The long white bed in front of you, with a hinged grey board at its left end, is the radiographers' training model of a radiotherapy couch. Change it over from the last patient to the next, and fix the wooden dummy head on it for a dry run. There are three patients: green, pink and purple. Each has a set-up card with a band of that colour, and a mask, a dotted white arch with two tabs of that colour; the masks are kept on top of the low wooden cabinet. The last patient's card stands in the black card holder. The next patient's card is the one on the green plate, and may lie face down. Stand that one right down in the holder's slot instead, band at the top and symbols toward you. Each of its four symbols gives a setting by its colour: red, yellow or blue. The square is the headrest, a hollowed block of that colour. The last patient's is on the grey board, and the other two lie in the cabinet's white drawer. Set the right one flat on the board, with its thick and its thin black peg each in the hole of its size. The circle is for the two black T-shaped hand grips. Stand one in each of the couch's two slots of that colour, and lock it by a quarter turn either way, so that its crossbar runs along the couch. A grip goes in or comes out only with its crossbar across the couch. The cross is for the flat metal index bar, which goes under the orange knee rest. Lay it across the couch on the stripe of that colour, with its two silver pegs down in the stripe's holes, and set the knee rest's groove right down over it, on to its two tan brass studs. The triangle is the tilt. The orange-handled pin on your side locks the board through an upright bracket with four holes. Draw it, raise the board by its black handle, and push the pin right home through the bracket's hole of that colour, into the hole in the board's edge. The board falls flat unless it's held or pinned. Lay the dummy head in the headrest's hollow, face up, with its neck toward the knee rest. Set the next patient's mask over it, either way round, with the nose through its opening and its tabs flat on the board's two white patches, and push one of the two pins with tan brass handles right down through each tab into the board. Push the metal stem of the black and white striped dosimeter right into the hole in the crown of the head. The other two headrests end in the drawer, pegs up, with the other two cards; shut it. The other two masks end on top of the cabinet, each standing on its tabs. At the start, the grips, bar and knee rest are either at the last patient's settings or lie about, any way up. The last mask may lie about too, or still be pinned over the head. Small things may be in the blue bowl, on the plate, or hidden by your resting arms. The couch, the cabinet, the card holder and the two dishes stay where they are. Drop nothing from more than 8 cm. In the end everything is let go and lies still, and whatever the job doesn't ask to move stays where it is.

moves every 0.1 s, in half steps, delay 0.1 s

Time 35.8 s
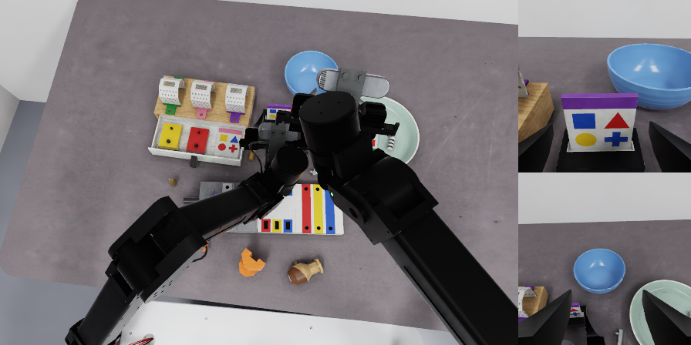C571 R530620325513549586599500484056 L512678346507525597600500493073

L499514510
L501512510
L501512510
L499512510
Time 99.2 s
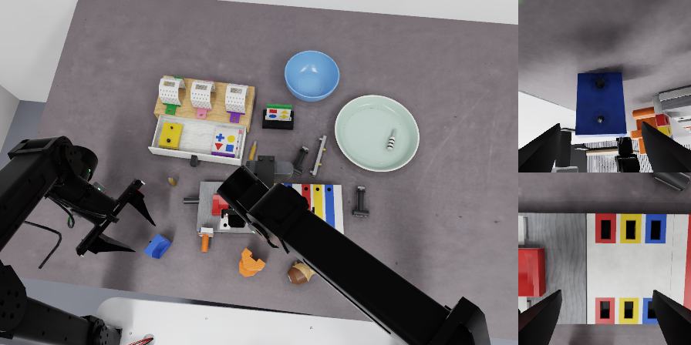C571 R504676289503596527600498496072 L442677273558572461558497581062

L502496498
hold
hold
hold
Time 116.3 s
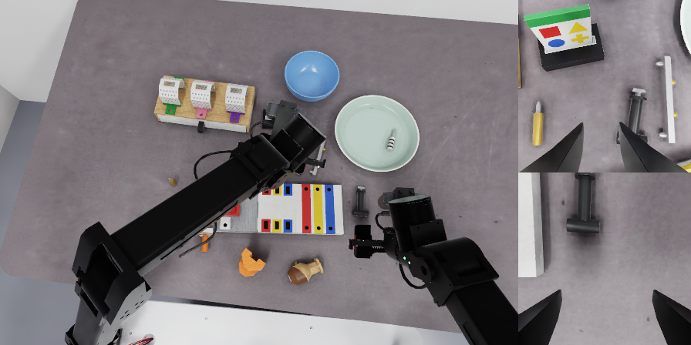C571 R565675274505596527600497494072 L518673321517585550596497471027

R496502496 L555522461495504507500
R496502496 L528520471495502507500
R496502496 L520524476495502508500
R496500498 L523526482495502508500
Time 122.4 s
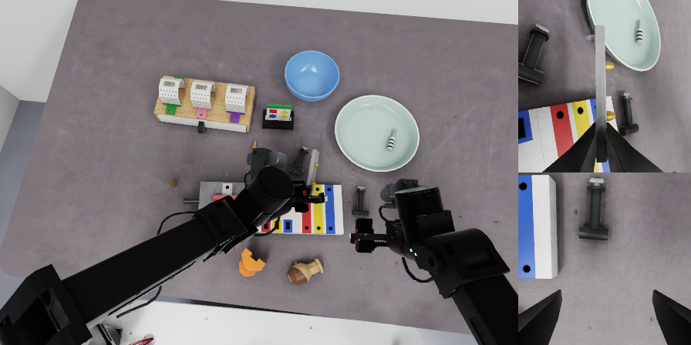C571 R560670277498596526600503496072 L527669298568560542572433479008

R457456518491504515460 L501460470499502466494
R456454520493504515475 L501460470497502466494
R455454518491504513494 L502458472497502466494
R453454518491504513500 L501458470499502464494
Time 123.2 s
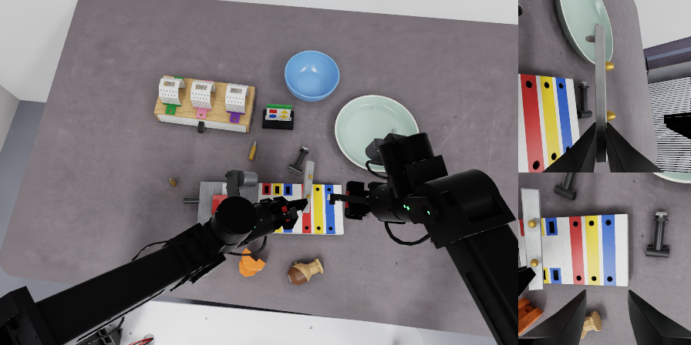C571 R543651287481596520598520492033 L523662289584535542545412486008

R455474516491504513500 L507470485500504478494
R459490512491504511500 L507474491503504488494
R465496511491502511500 L507482491503504494494
R471496511493502511500 L505484492502504496494
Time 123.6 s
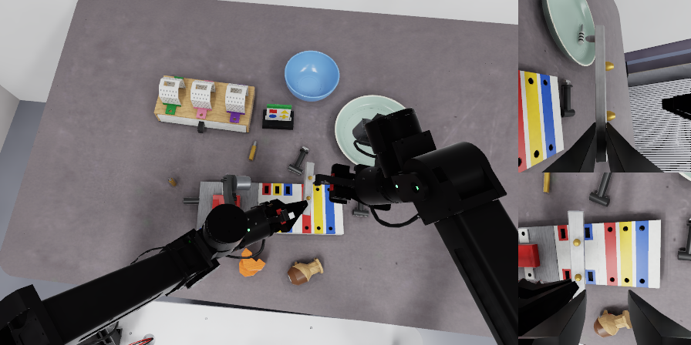C571 R535646291473595517595528490033 L523660288587527542535407487008

R477496508495502508500 L505486492502504496494
R480498506496502504500 L505486493502504496494
R490502503 L505488493502504496494
R494510501 L504490496
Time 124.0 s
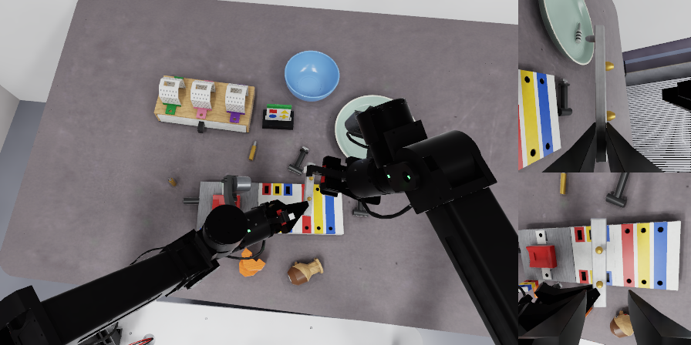C571 R531644293469594515594533489033 L524659287587526541534407487008

R494514501 L502494498
R490518501
R490520503
R494516505
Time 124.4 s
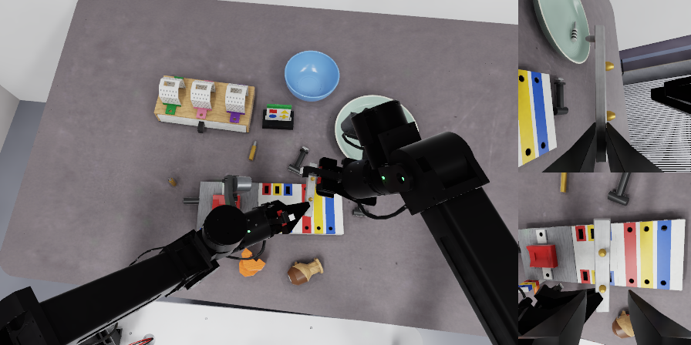C571 R529646293469594515594533489033 L524658287588525541533407486008

R498510504
R500508502
R500508502
R500506502
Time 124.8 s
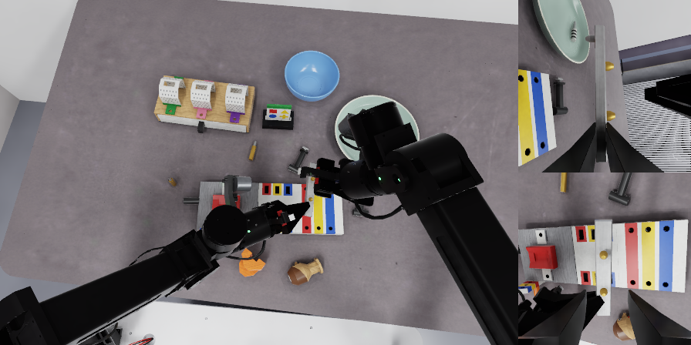C571 R529647293469594515594533489033 L524658287588525541533407486008

R498504502
hold
hold
hold
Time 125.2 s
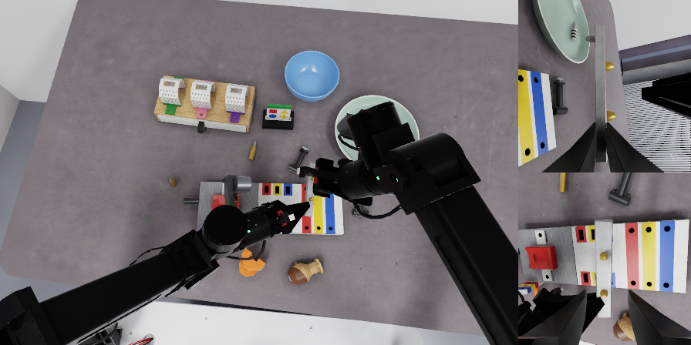C571 R529647293469594515594533488033 L524658287588525541533407486008

hold
R494514503500498502500
R486524505
R488518505
R490514505
R492518505
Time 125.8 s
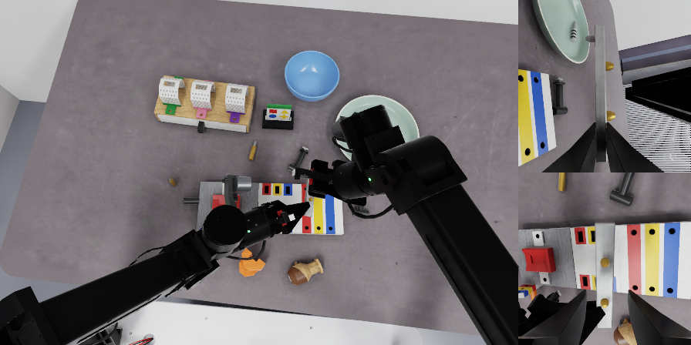C571 R527651294469594514594533489033 L524658287588525541533407486008

R490518505
R494510505
R496508502
R496512502
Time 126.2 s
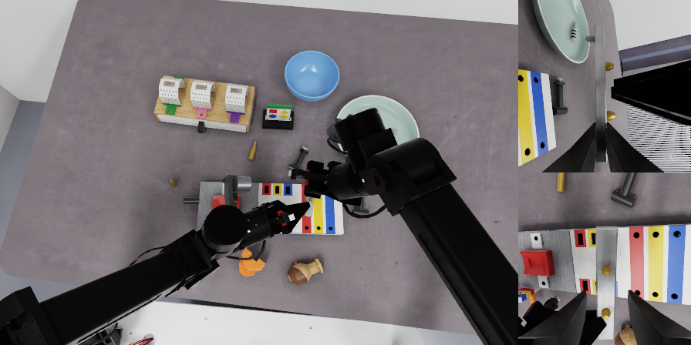C571 R526654294468594514594533489033 L524658287588525541533407486008

R494514503
R492514503
R494512503
R496506502500500502467
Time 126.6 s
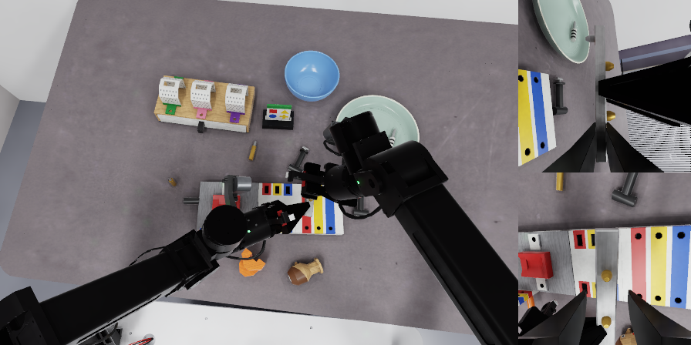C571 R525657295468594514594534489033 L524658287588525541533407486008

R500502502500500502467
R500500502500500500482
R500500500500500500486
R502500502500500500486
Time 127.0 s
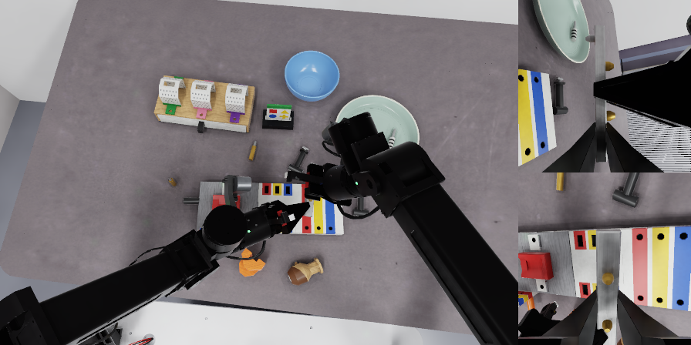C571 R524657295468594514593534489016 L524658287588525541533407486008

R502500502500500500486
R500500500
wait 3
L500498500502500500514
L500500500502500500514
L500500500500500500510
L500504500
L500506500
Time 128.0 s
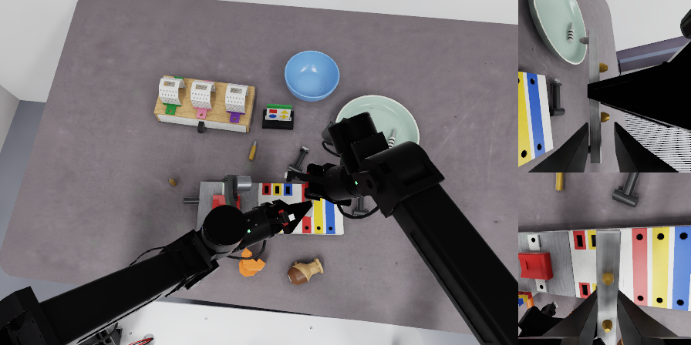C571 R524657295468594514594534489016 L524657287588524541532406485020

L500504500
hold
R516520497497496486490 L481496492
R532544495492494473490 L462490483
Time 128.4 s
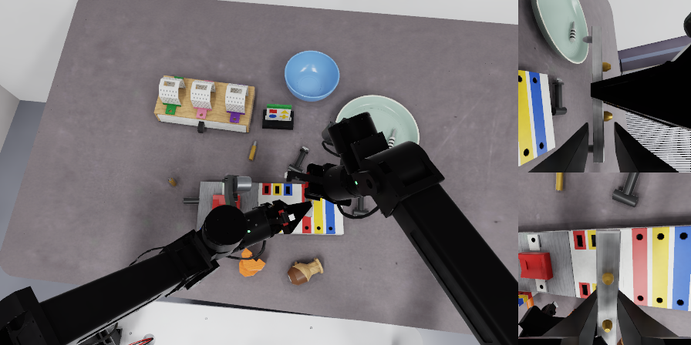C571 R525658295468594514594533489016 L524658287588524541533407486020

R541562490487492465490 L456486480
R541566488489490465490 L458490480
R529548491492492475490 L471494487
R521554490492492475490 L475494494495500512500
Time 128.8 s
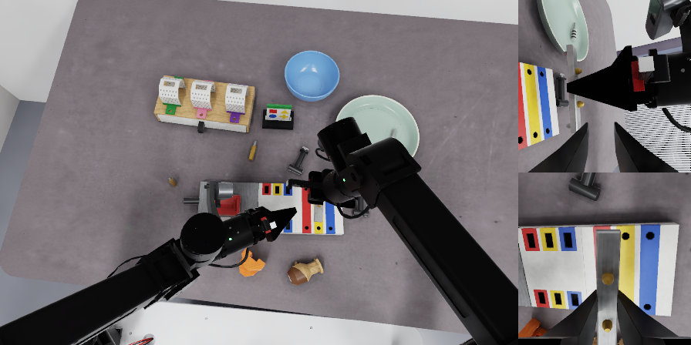C571 R531669294486599506599514492016 L516655283588524541532406486020

R515560489492492473490 L476492498490498523500
R511552491492494477490 L480494500492498521500
R506530495497498488490 L481496510488498527500
R502520498 L480490520485498533500
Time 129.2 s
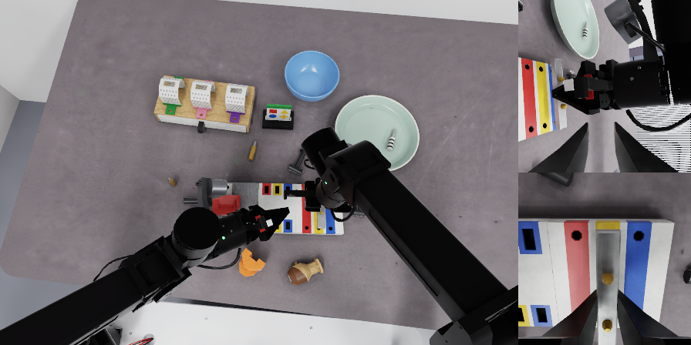C571 R533678292500600501600500496016 L513653283584536540543410490020

R500514498 L480482522487498531500
R500506498 L481492516487500529500
L485500511486500525500
R502502498 L489500507490500519500
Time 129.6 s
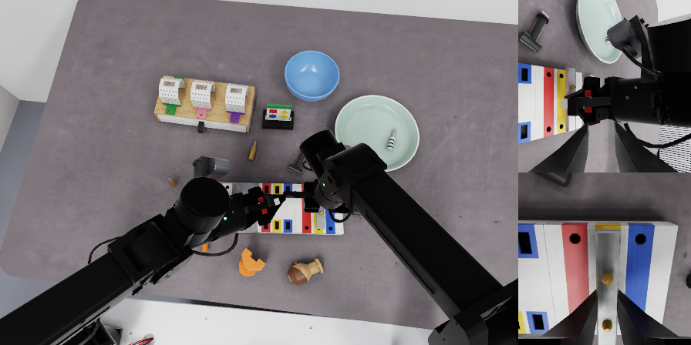C571 R533680292500600501600500496016 L510648288576553538558419498020

R502502498 L493498507491500517500
R502504498 L493496509489502517500
R502502498 L493496511489500517500
L491498509489500517500
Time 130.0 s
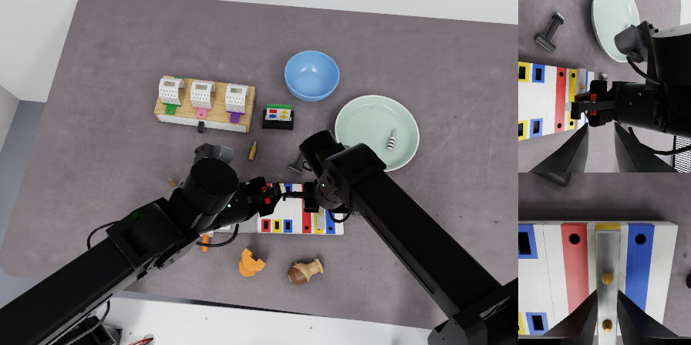C571 R533680292501600501600499496016 L509647290570563534566425502020

L493500507491500515500
L494502505495500510500
L496504500
L496502500
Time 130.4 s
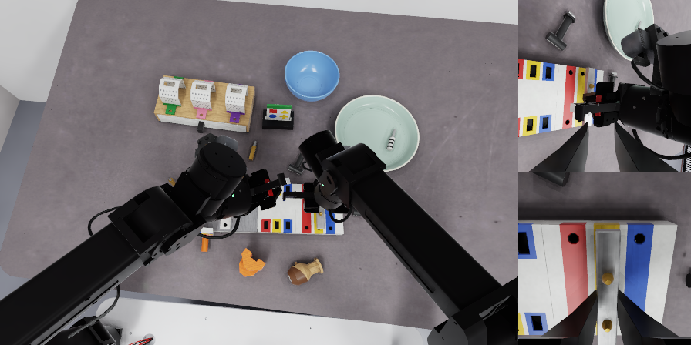C571 R533680292501600501600499496016 L508646291565569531571430505020

hold
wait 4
R500502498
R500502498500498500490
R498506498
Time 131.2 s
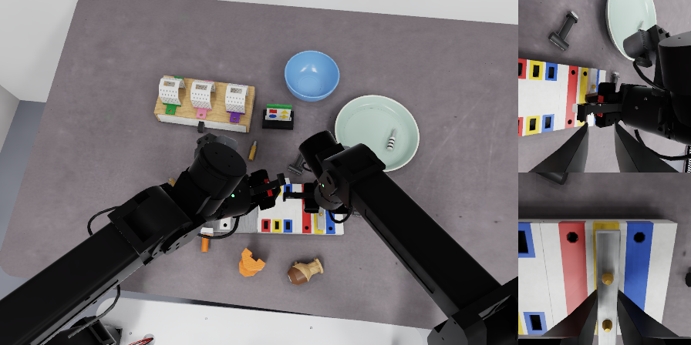C571 R533680292501600501600499496016 L508647291565570531572431506020

R498508500
R498510502
R498512504
R500512502
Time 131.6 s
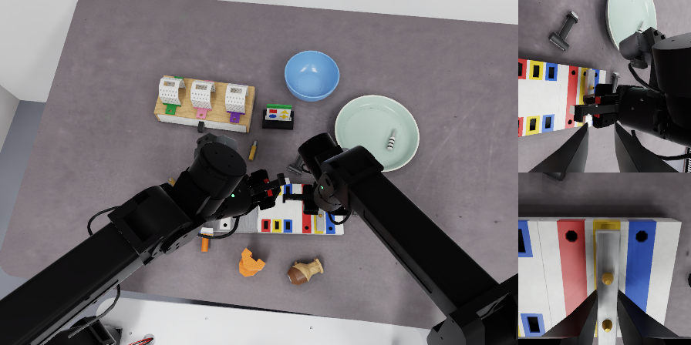C571 R533682291502600501600498496016 L508647291565570531572431506020

R500512502
R500512502
R500512502
R500508502
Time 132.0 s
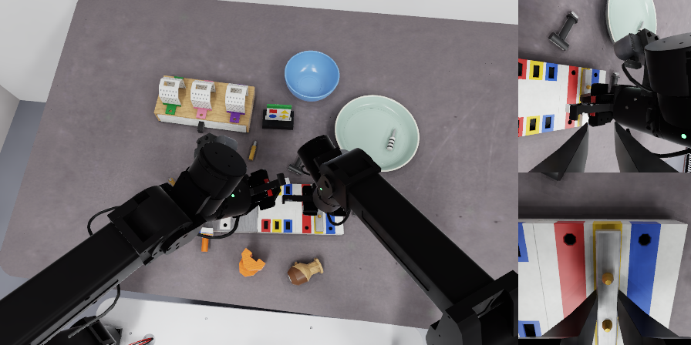C571 R533684291501600501600499496016 L508647291565570531572431506020

R500506502
R500506502
R500506502
R500500500
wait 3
R500500500500500500514 L495506488513506507500
R500500500500500500508 L490512475527510514500
R500500500500500500505 L487516461536514517500
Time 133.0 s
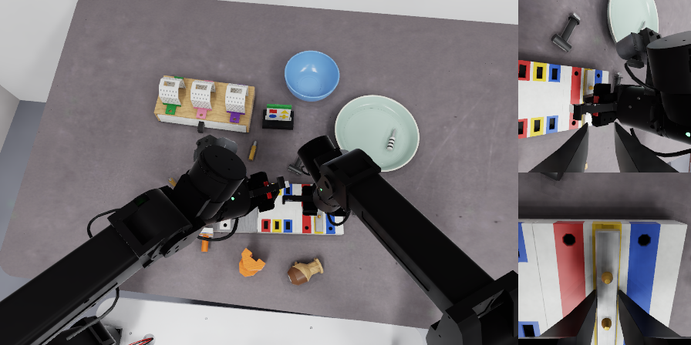C571 R533684291502600501600498496021 L507648290563571533574433501020

L482518457537516515500
R498474500 L480522454537516515540
R498448498 L479524450538514517540
R525444506 L482520453535512515534
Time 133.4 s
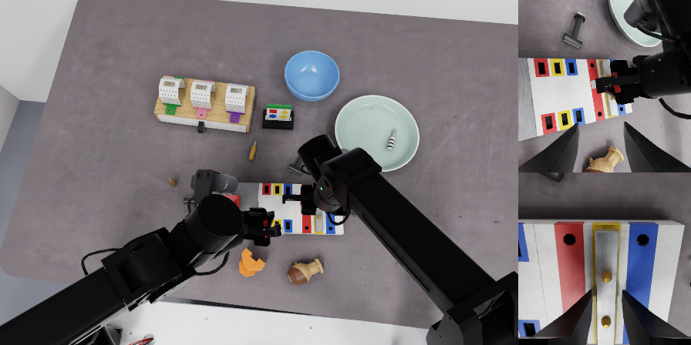C571 R533682292502600501600498497024 L503652280559569542580444479044

R553454509 L483518461531512511515
R563468512 L485514469525510510505
R566480514 L487514467525508510500
R566490516 L487518465525508510500
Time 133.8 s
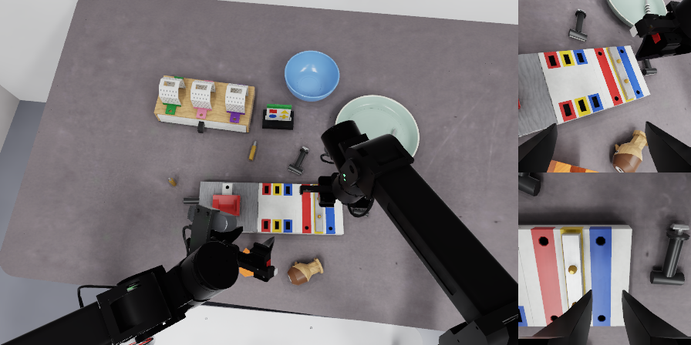C571 R542675294502600501600498496024 L499657272556566550583457463068

R568494518 L485520465525510510500
R572500518 L485518467525510508500
R570502518 L487518467525508508500
R566504520 L487518471525508510500
